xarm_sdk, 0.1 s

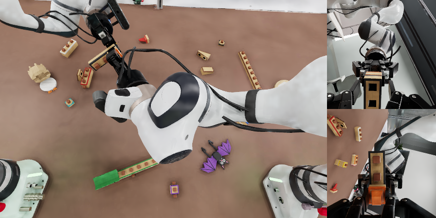R 342 134 353, 85 47 -24, 6 36 93, 31. L 374 151 346, -86 -44 26, 10 36 93, 53. Camera 5 1 790, 37 -2 -93, 2 -100 3
right.set_servo_cartesian([342.4, 133.7, 352.6, 104.4, 16.1, 123.3])
right.set_gripper_position(291)
left.set_servo_cartesian([373.9, 151.1, 346.0, 74.3, -15.5, -58.6])
left.set_gripper_position(499)

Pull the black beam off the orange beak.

right.set_servo_cartesian([342.4, 133.9, 352.8, 104.3, 16.1, 123.3])
right.set_gripper_position(2)
left.set_servo_cartesian([367.0, 149.3, 344.2, 75.3, -16.0, -57.1])
left.set_gripper_position(503)
